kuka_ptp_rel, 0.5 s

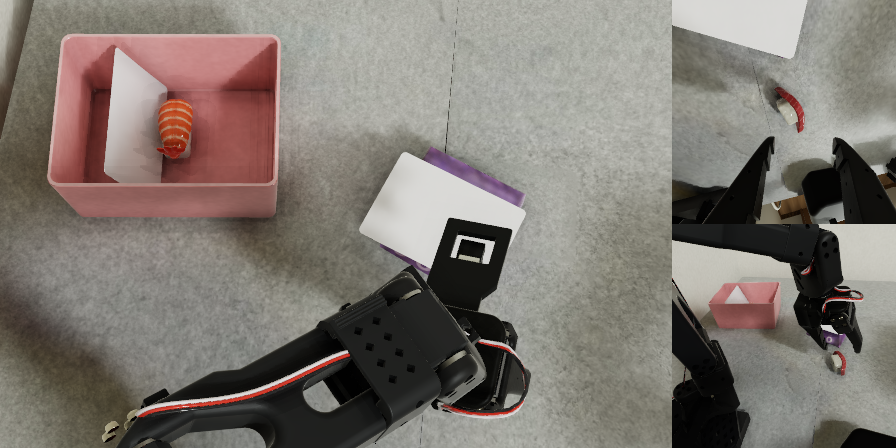R joints 49 -10 32 55 -46, 126 -160 56, 16 -18 -97, -16 -97 16, 39. Camera -24 -98 675, 35 3 -94, 10 -100 0

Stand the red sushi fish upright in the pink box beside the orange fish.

PTP_REL {A1 -3.10, A2 24.08, A3 -28.50, A4 16.62, A5 -51.82}
GRIP(54.9)
